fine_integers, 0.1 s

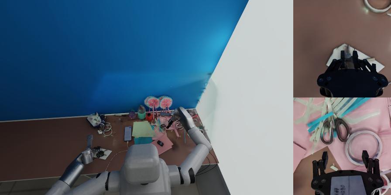R 507 -272 53, 11 24 -96, 90 -43 -1, 70. L 300 424 94, 55 14 -82, 24 -97 0, 17. Camera -114 -8 1189, 67 -4 -74, -7 -100 -1
50742,-27240,5317,-25196,-15814,-3323,6980,30030,42369,9396,-29041,-3538,-9104,1657

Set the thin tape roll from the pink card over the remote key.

50798,-27842,5314,-25335,-15876,-3228,6980,30025,42371,9381,-29041,-3533,-9109,1560
